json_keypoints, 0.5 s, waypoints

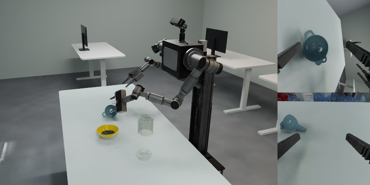R 316 -398 187, 80 1 -60, 0 -100 -1, 92. L 511 -123 131, 32 -82 -47, -13 -53 84, 91. Camera 953 1673 902, -33 -88 -34, -94 35 0
{"right": {"points": [219.9, -398.4, 258.5, 315.8, -341.6, 187.1, 316.0, -453.6, 186.0]}, "left": {"points": [471.9, -24.7, 187.4, 503.3, -152.7, 177.1, 518.1, -93.6, 84.5]}}

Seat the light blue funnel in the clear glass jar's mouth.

{"right": {"points": [221.0, -396.8, 259.4, 316.9, -339.8, 188.0, 317.2, -451.8, 186.8]}, "left": {"points": [452.8, -56.1, 174.0, 483.2, -184.9, 169.6, 487.9, -131.7, 71.1]}}
